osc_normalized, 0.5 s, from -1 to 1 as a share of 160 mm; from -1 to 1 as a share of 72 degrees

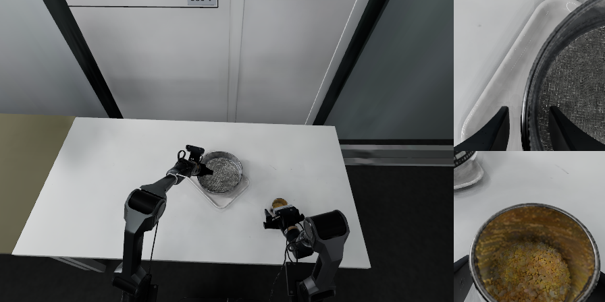R 299 -213 32, 82 21 -53, 25 -97 0, 85. L 479 134 36, 47 -10 -88, -22 -98 0, 33. Camera -93 0 1058, 55 1 -83, 3 -100 2

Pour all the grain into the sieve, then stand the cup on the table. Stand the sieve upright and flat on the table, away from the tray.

[0.010, 0.000, 0.017, 0.000, 0.003, -0.001, 0.33, 0.002, 0.017, 0.017, 0.001, 0.001, 0.000, 1.00]
